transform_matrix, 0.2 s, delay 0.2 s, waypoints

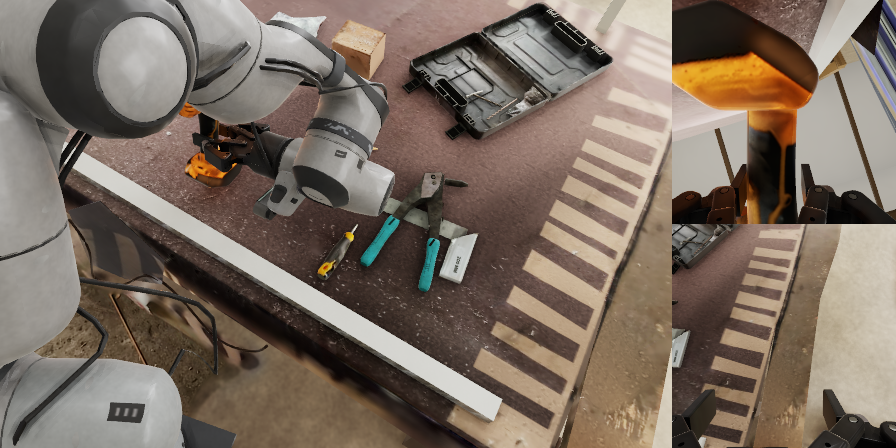R 345 -470 395, 49 -2 -87, -4 -100 1, 88. L 508 348 151, 16 97 -18, -93 21 30, 46. Camera -2 0 854, 50 9 -86, 30 -95 7
right matrix: 0.872 -0.035 0.489 0.345 -0.028 -0.999 -0.022 -0.470 0.489 0.006 -0.872 0.395; gripper: 0.088
left matrix: -0.324 -0.932 0.163 0.508 -0.117 0.211 0.971 0.348 -0.939 0.295 -0.177 0.151; gripper: 0.046

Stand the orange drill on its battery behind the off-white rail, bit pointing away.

left matrix: -0.330 -0.930 0.161 0.509 -0.124 0.212 0.969 0.348 -0.936 0.300 -0.185 0.139; gripper: 0.058
